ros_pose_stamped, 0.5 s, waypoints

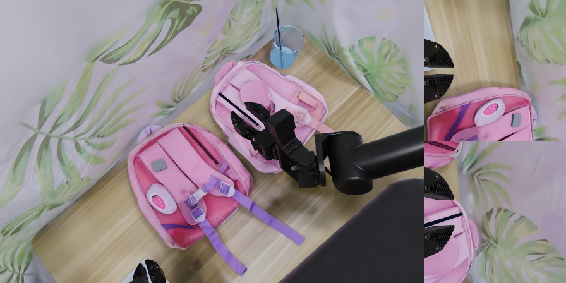R 368 -250 119, 89 -15 -44, -16 -99 1, 36. L 255 184 125, 65 -16 -75, -24 -97 0, 8. Camera 177 48 987, 21 -20 -96, -70 -71 0
right_pose: {position: {x: 0.3678, y: -0.2503, z: 0.1185}, orientation: {x: 0.846, y: -0.066, z: 0.527, w: 0.046}}
right_gripper: {position: 0.0360}
left_pose: {position: {x: 0.2548, y: 0.1836, z: 0.1255}, orientation: {x: 0.927, y: -0.112, z: 0.354, w: 0.042}}
left_gripper: {position: 0.0085}

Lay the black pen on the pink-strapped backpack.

right_pose: {position: {x: 0.4201, y: -0.4537, z: 0.1446}, orientation: {x: 0.778, y: -0.154, z: 0.597, w: 0.120}}
right_gripper: {position: 0.0355}
left_pose: {position: {x: 0.2547, y: 0.1836, z: 0.1254}, orientation: {x: 0.927, y: -0.112, z: 0.354, w: 0.043}}
left_gripper: {position: 0.0076}
